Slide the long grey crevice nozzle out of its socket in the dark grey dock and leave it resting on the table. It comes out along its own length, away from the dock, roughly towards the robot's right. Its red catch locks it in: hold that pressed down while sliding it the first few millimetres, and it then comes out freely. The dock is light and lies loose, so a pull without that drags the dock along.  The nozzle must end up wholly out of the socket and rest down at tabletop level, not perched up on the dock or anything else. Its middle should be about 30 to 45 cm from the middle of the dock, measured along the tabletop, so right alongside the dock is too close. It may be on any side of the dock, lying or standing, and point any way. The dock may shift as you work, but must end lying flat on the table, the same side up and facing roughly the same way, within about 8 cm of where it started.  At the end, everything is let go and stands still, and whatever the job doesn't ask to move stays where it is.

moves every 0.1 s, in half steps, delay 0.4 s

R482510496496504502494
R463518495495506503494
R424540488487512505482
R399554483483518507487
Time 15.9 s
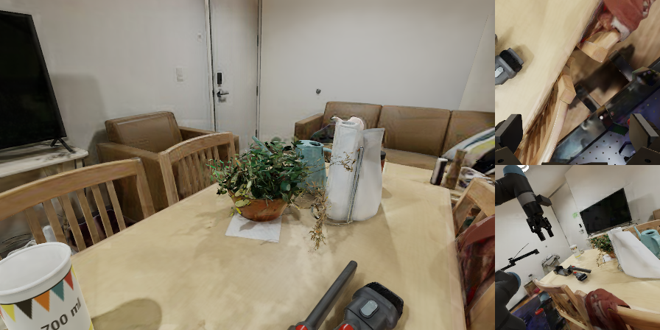C521 R606506320500600502600500490085

R376570480478522509474
R372572480478524509485
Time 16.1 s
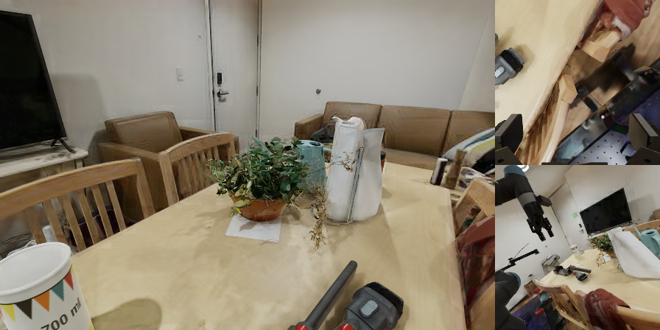C521 R604508320499600500599501488079

R371578478476522510473
R371578478478522509485
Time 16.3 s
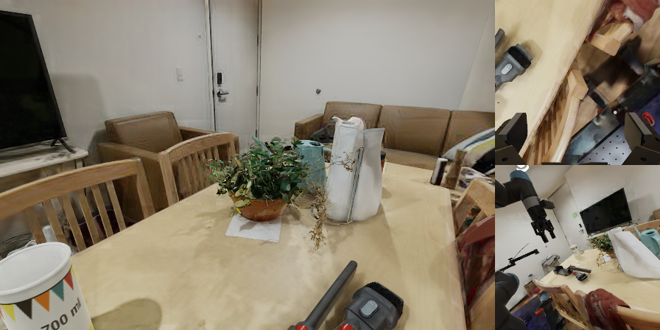C521 R595512318497600495599502483066

R373582479478522509472
R375584478478524509485
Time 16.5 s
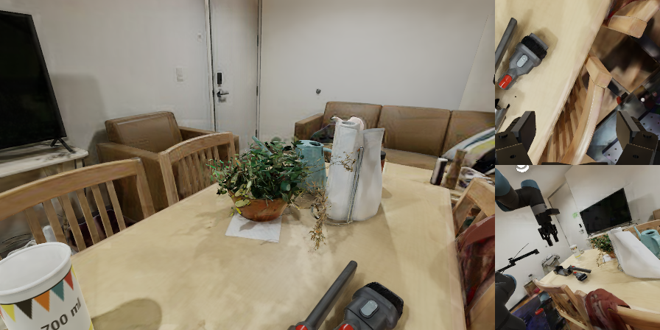C521 R583519317493599489597504475052

R379588480476524510472
R381590479476524510485
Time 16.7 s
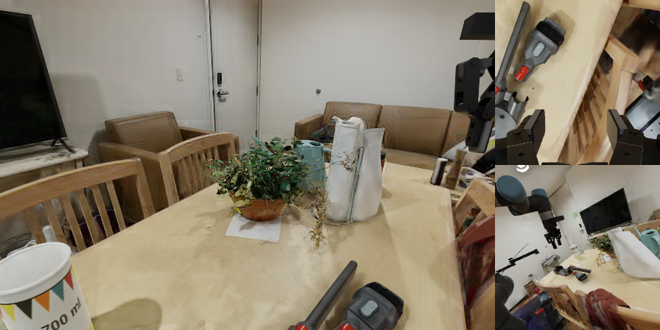C521 R571526315489598482595505468038

R385598479476522510478
R389600479478522509492
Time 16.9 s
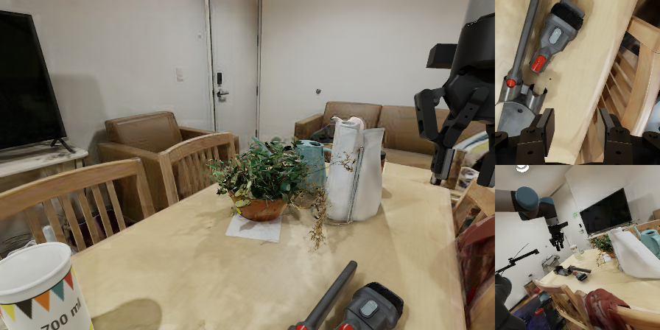C521 R560533313485596477592505461023

R398606482478522509493
R405610482477522508500
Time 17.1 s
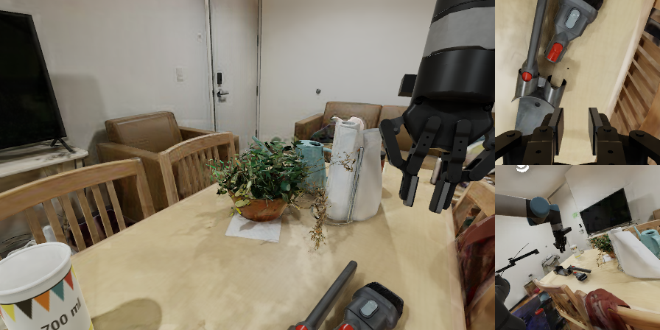C521 R549541312479593471588505453008

R424606484479520507500
R438598485480518506500
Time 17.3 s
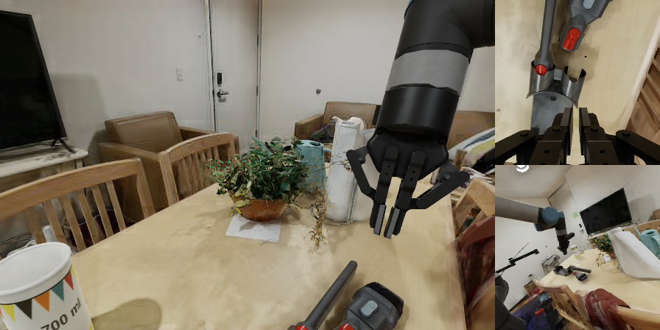C521 R538550310474590466585505447001

R463572490487512505499
R477554492490508503499
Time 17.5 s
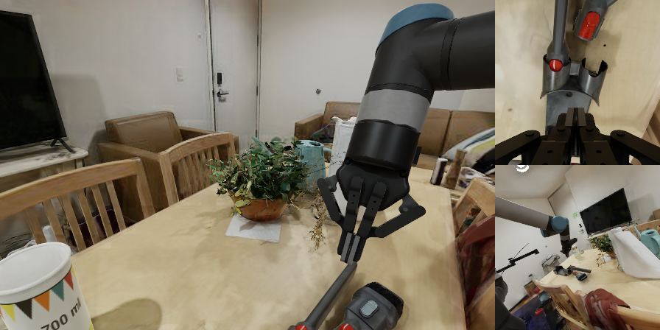C521 R529560309469587462580503441001

R494526494
R499512494
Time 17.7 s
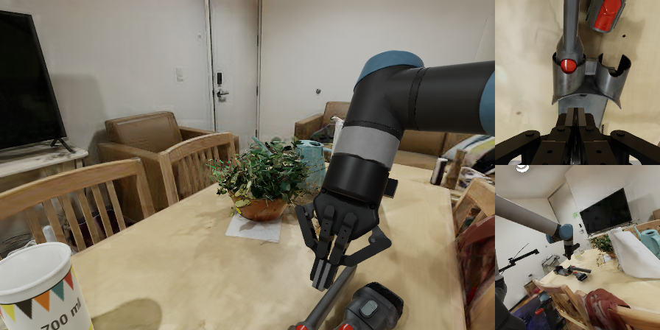C521 R523569308464584459577501436001

R502502495
R502502495
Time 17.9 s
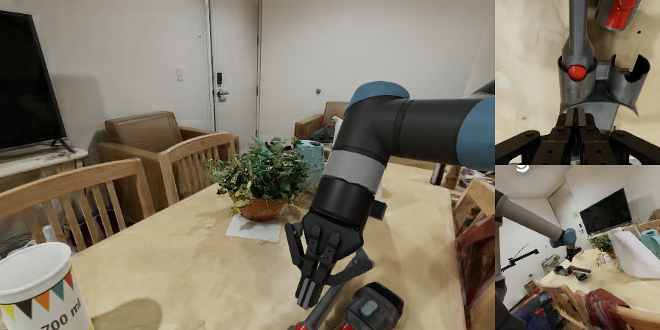C521 R520574308462582458575500434001

R502502495
R502502495
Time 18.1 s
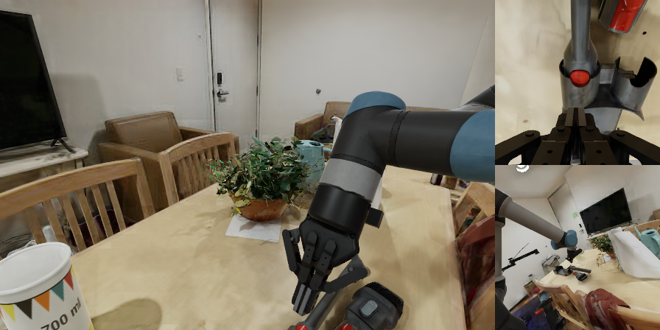C521 R520575308462582457574500433001

hold
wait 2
R503506501
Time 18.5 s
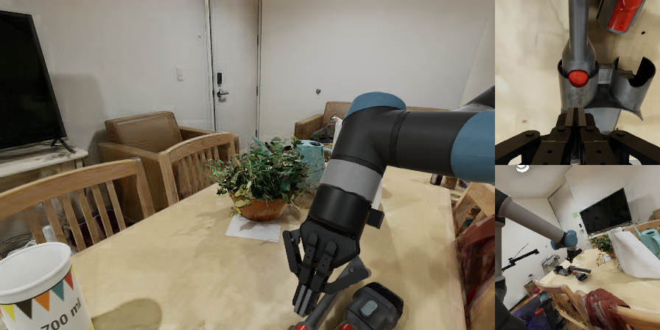C521 R520575307462582457574500433001

R504512503
R506522503
R507528505
R508530507
R506530508
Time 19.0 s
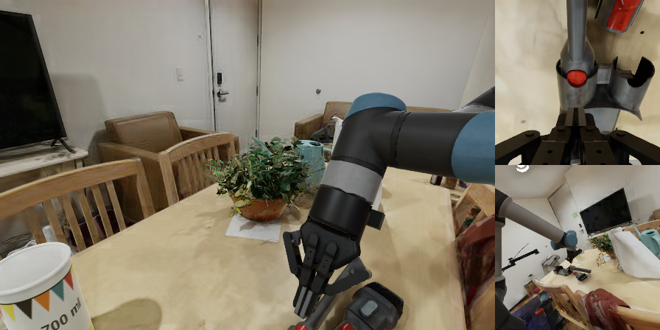C521 R520576307462582457574499433001

R505524504
R502518504
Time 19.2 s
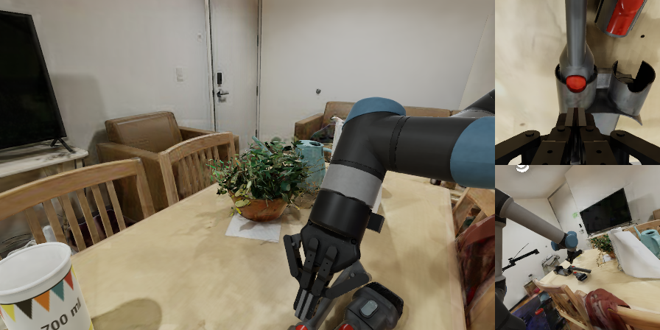C521 R521578307462582457574499433001

R502512504
R502512504
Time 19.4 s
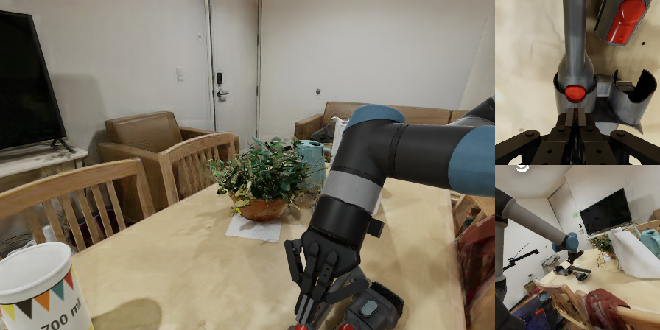C521 R521581308462582457574499433001

R502510504
R502510504
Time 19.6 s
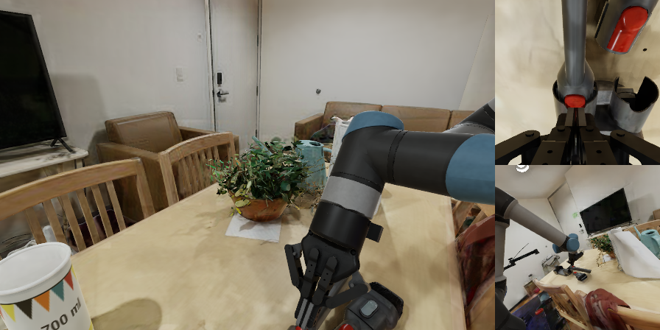C521 R521582308462582457574499433001

R502506504
R502504504
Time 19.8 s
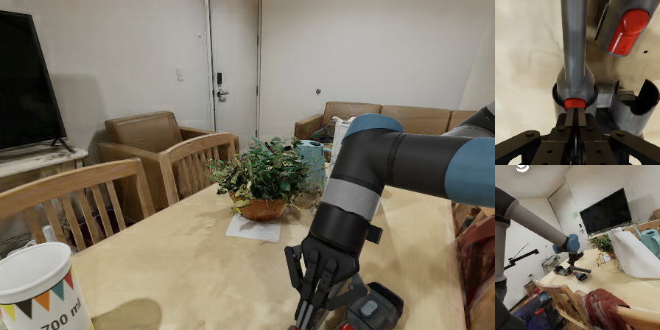C521 R521583308462582457574499433001

R502504504
R502504504
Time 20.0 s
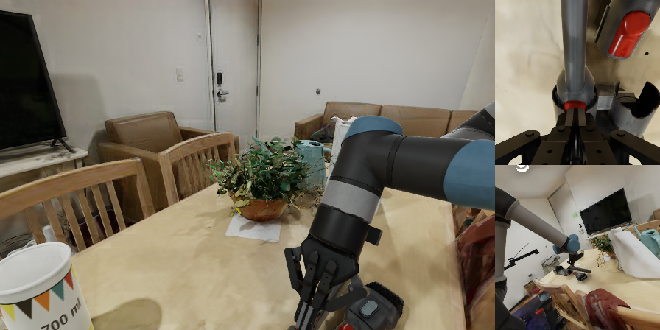C521 R521584308462582457574499433001

R502502504
hold
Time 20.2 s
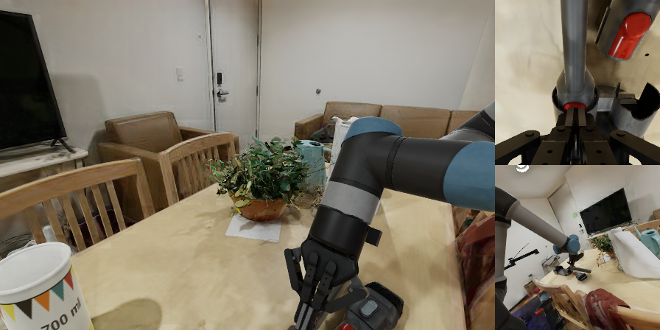C521 R521585308462582457574499433001

R501504502
R501504502
R504504503
R505502504
R506502508
R508502507
R510502511
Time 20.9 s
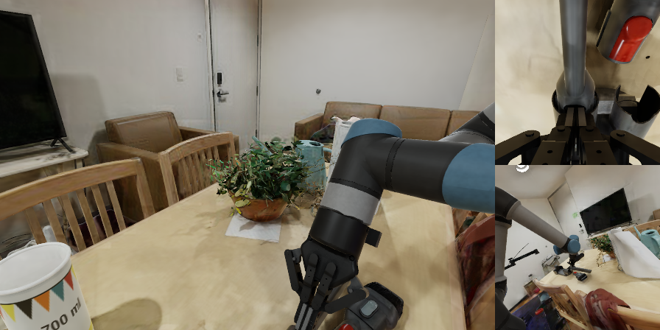C521 R522585308462582457574499433001

R510502511
R512500510
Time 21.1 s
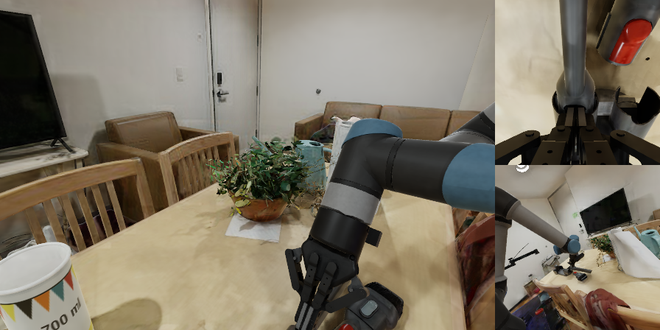C521 R522585309462582457574500433001

R510500511
R508496507502500499499
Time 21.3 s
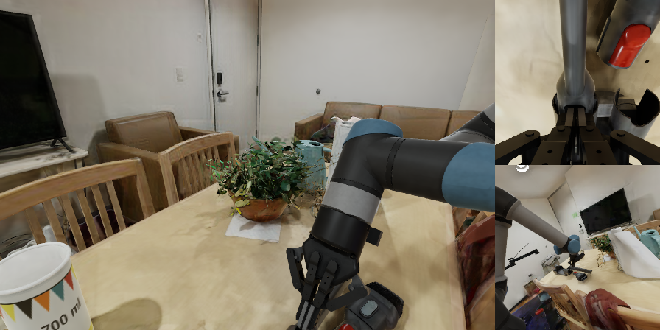C521 R523585309462582457574500433001

R505492504
R508488507512500489520
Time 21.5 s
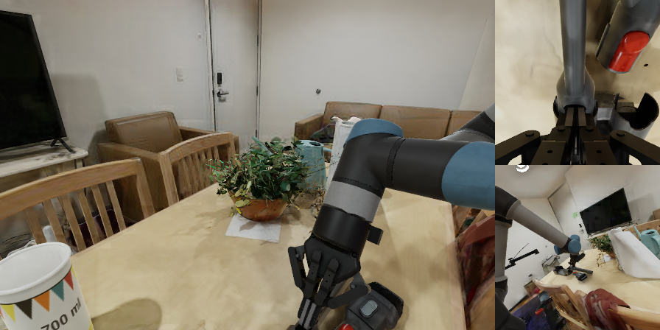C521 R524585310462582457574500433001

R511484512522500482520
R517484520534500471537
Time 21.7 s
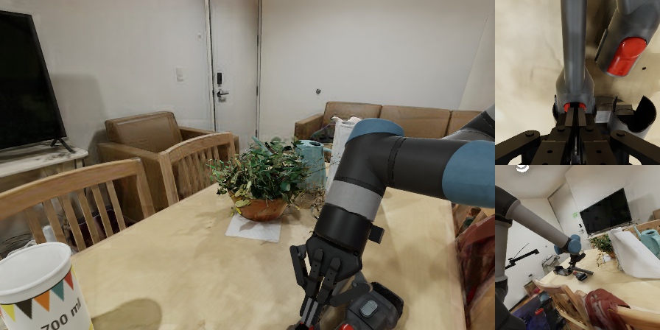C521 R524585311462582457574500433001

R518486526540500465524
R517490523537500467518
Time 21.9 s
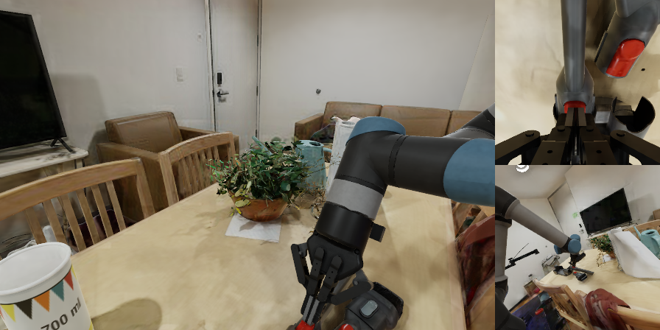C521 R525585312463583458574499433002

R512492519530500475508
R505494509516500487500
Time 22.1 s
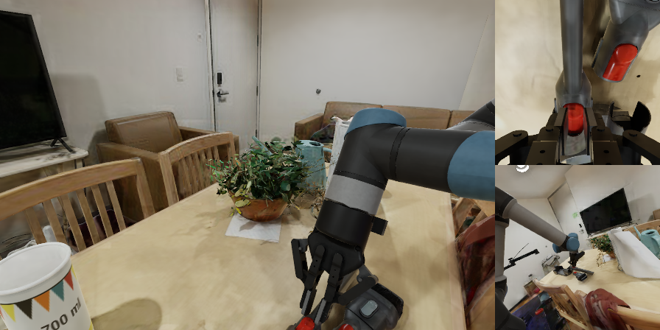C521 R527583313471590467574500433021

R498494505507500496500
R496494500
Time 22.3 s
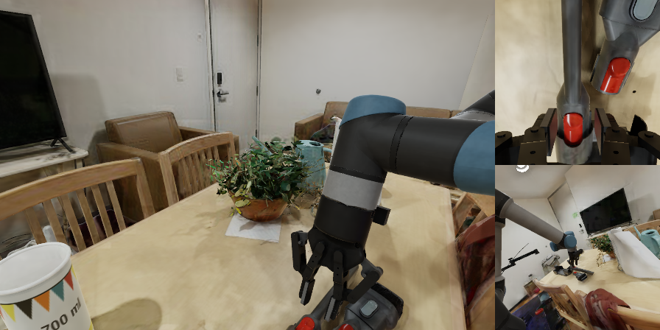C521 R529583316482596479574499433038

R496494500
R497494499
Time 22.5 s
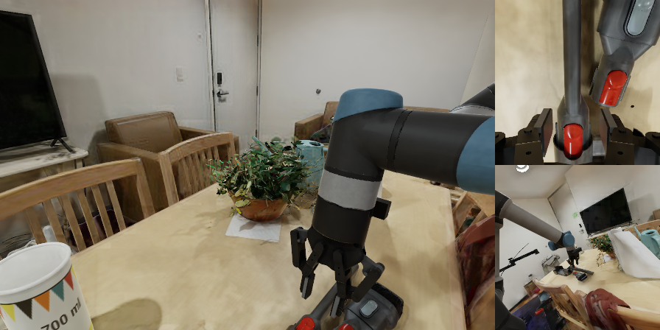C521 R530583317488598485574499433039

R497494499
R497496499
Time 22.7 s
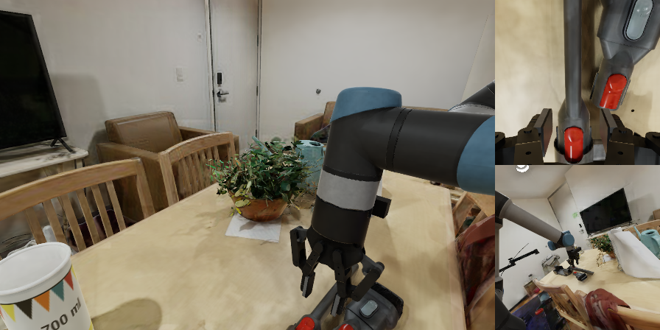C521 R530583317487598485574499433039

hold
hold
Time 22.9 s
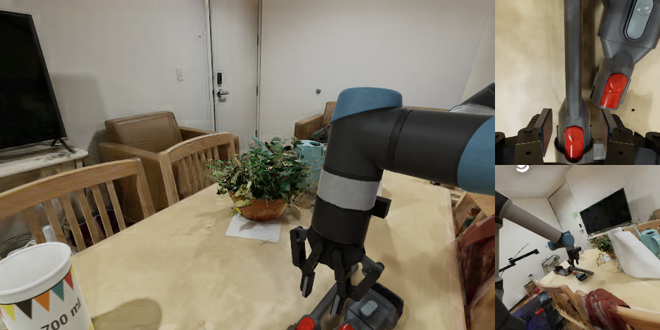C521 R530583317487598485574500433039

R503510505510500493500
R508520511517500484500
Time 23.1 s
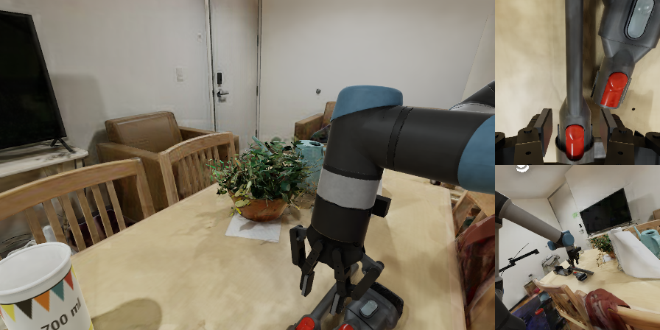C521 R530582317487598485574500433039

R514536518527500474500
R517546520532500470500
R513550516525500478500
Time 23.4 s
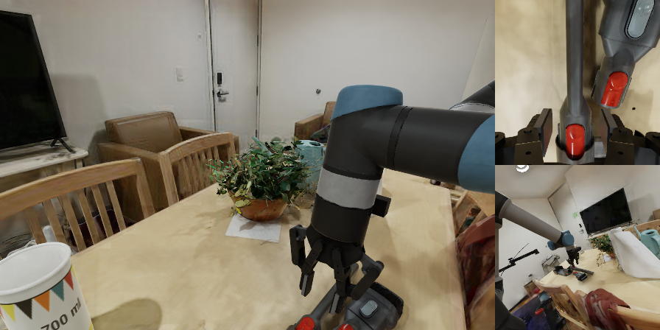C521 R530583317488598487574500433039

R507548510514500488500
R502536504
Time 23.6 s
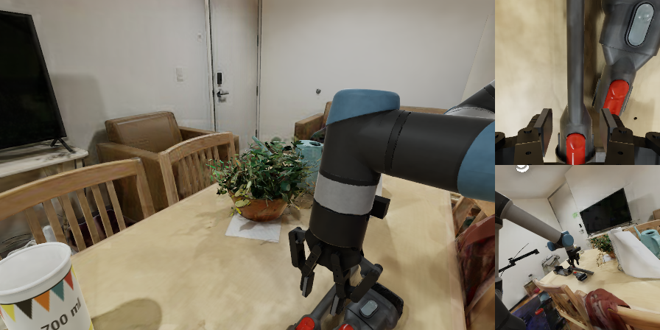C521 R531585319495600494574500433039

R502528499
R504514498499500498489
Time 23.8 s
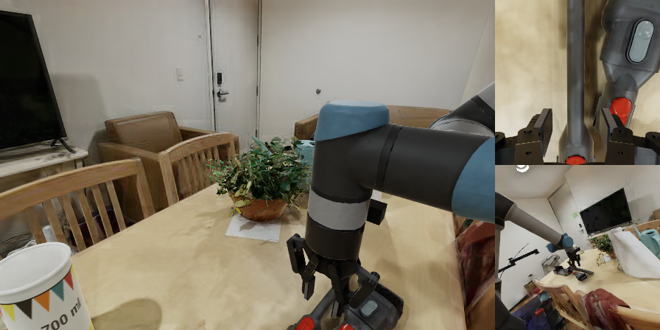C521 R532590320504600505574500433039

R504508498499500498489
R504502498499500498462
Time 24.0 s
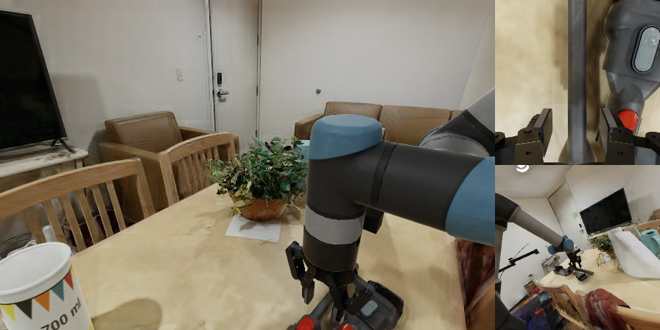C521 R532593321505600507574501433039

R502500499500500500472
R502500499500500500474
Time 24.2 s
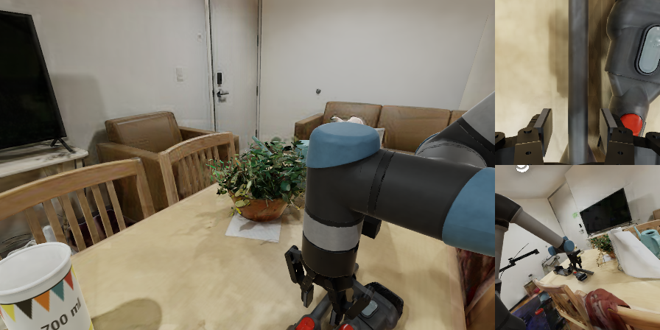C521 R532594321505600507574500433038

R500500500500500500485
R500500500500500500485
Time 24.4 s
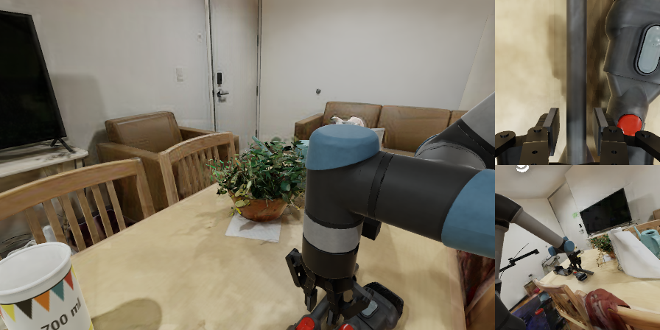C521 R533594321506600506574500433026

R500500500500500500485
R504498503501500497490
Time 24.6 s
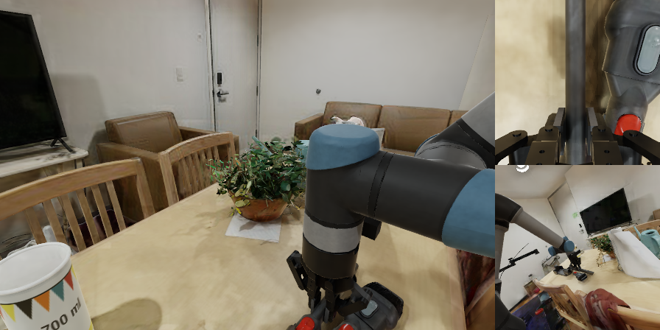C521 R533594321506600506574500433015

R505496504503500496490
R506494508506500494490
R508492511506500494490
R513494516506500494490
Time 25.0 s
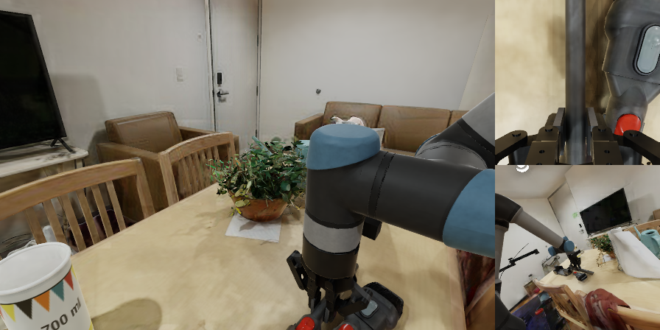C521 R533594321506600506574500433015

R514494518
R518496522504500498490
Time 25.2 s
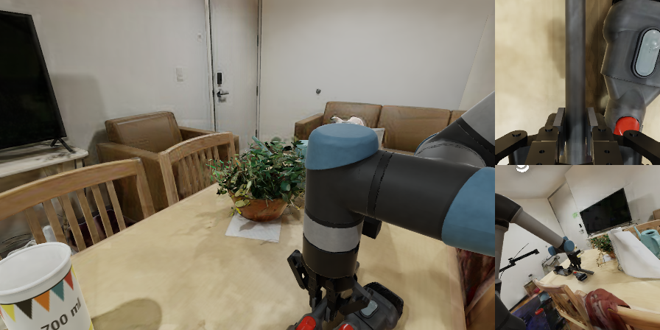C521 R533594321508599508574500433015

R520496525
R527492538504506498490
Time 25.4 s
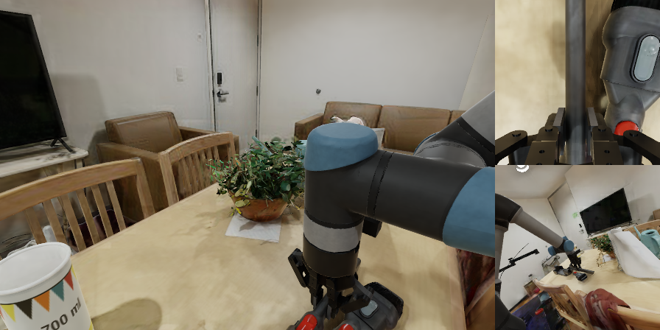C521 R534593322510599509574499433015

R528488549504512498490
R528496571504520495490
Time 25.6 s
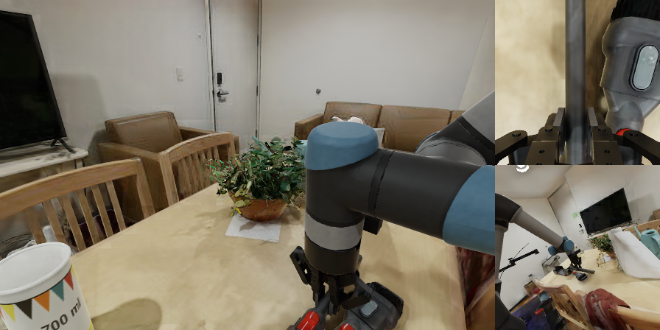C521 R536593324510599510574500433015

R523508587506524494490
R516524577506522494490
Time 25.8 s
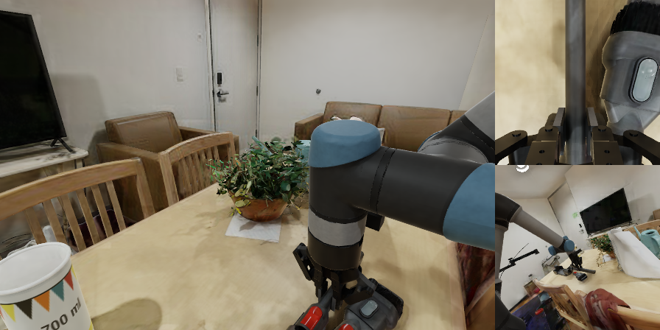C521 R538593326511599511574500432015

R510532558504516495490
R505530527501508497490
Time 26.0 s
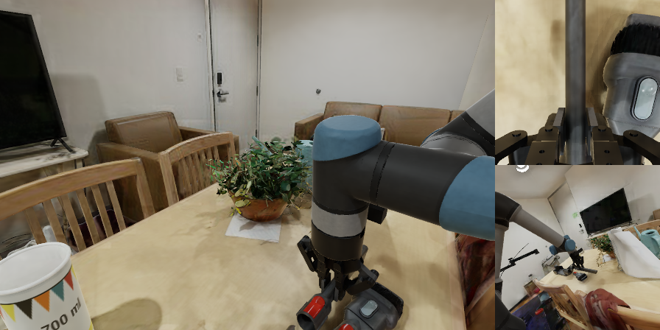C521 R540592332512599512570500428015

R503524514
R504514503
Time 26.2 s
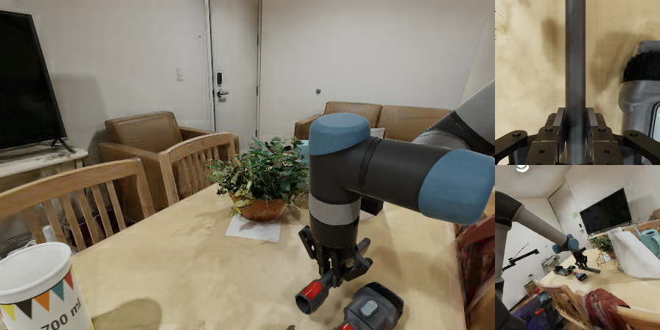C521 R542593340515598513564500423015

R502512504
R504506503
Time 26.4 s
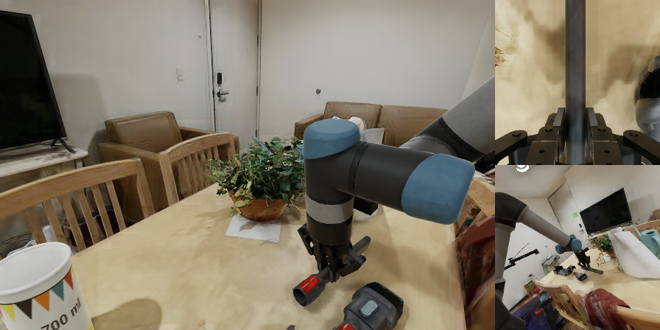C521 R542596343516598513562500421015

R501506502
R503504501
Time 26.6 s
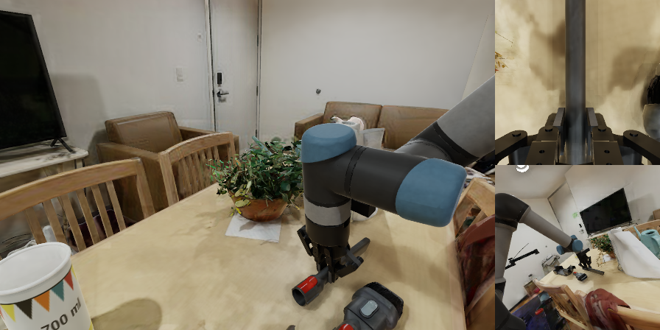C521 R542597343516598513562500421015

hold
hold
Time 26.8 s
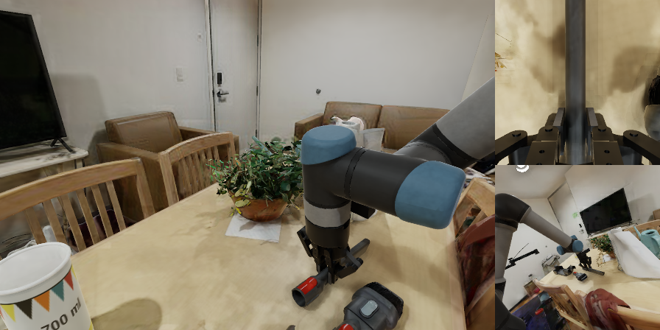C521 R542598343516598513562500421015

hold
hold
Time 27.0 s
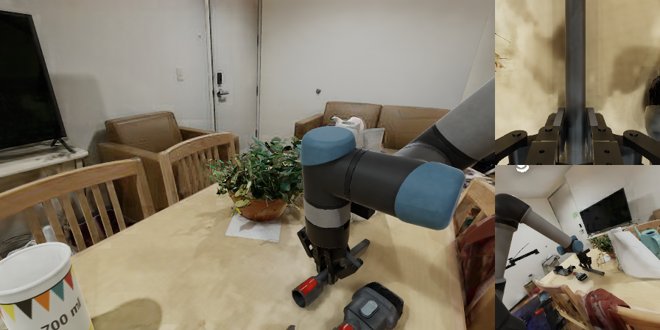C521 R542598343516598513561500421015

R501500502500500500527
R501500502500500500527
R501500502500500500527
R500500500500500500517
R500486500
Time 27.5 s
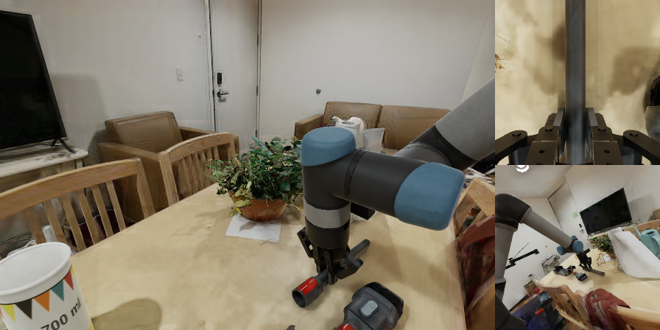C521 R542598343516598513561500421015

R500474500
R493450495
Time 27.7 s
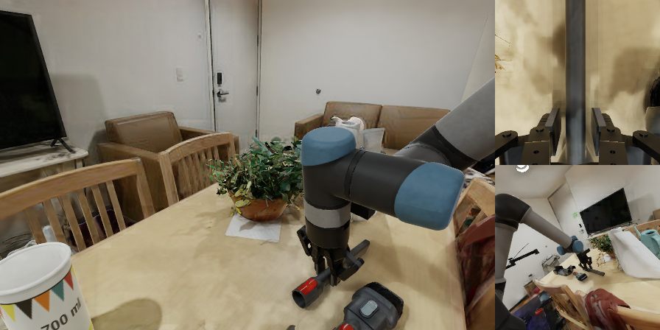C521 R543598343516598513561500421038

R486436491
R468422478
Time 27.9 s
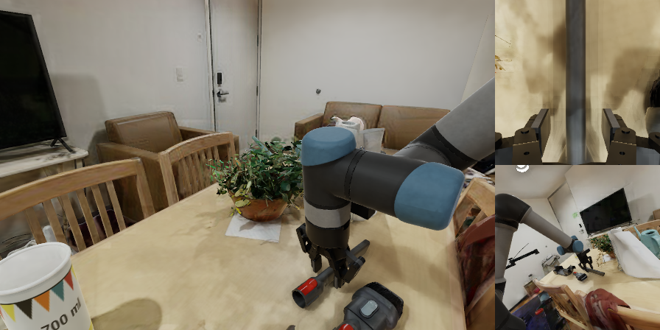C521 R543598343516598513561500421042

R456422469
R451434463
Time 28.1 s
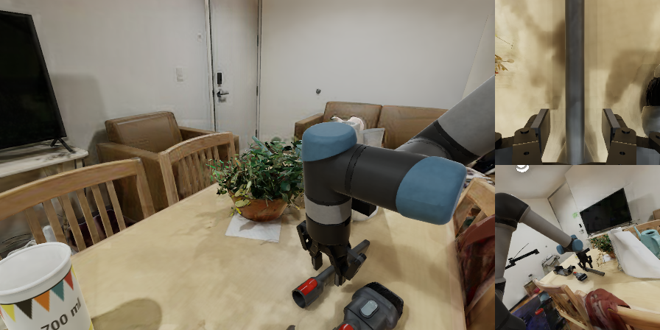C521 R543594343517598512561500421042

R454450465
R470472477
